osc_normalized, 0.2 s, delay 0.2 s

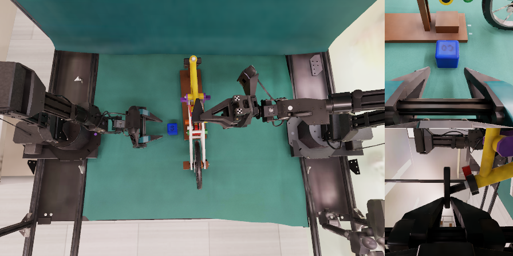R -14 -14 313, -12 99 3, 0 3 -100, 8. L 18 138 43, 5 -87 -48, -100 -5 0, 52. Camera -150 25 793, 22 -2 -97, 0 -100 2

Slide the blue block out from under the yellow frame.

[0.000, 0.000, 0.000, 0.000, 0.000, 0.000, 1.00, 0.046, -0.046, 0.152, -0.192, -0.015, -0.006, -0.74]
